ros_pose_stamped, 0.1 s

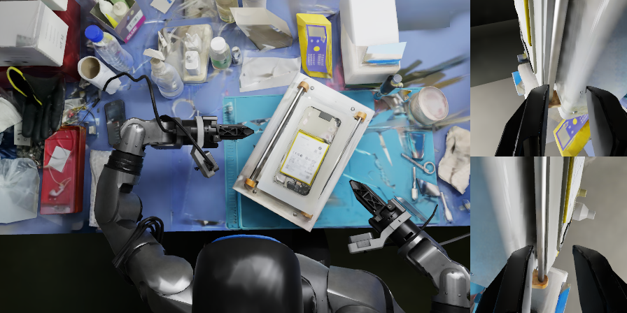R 159 -183 140, 73 60 -32, 18 29 94, 23. L 273 21 129, 3 -94 -35, 12 35 -93, 23. Camera 145 -12 847, 11 8 -99, -3 -100 -8
right_pose: {position: {x: 0.1587, y: -0.1829, z: 0.1400}, orientation: {x: 0.307, y: 0.754, z: 0.510, w: 0.278}}
right_gripper: {position: 0.0231}
left_pose: {position: {x: 0.2727, y: 0.0206, z: 0.1287}, orientation: {x: 0.042, y: 0.820, z: -0.569, w: 0.047}}
left_gripper: {position: 0.0228}

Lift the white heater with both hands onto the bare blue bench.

right_pose: {position: {x: 0.1587, y: -0.1826, z: 0.1402}, orientation: {x: 0.307, y: 0.753, z: 0.511, w: 0.277}}
right_gripper: {position: 0.0227}
left_pose: {position: {x: 0.2707, y: 0.0131, z: 0.1392}, orientation: {x: 0.069, y: 0.805, z: -0.588, w: 0.043}}
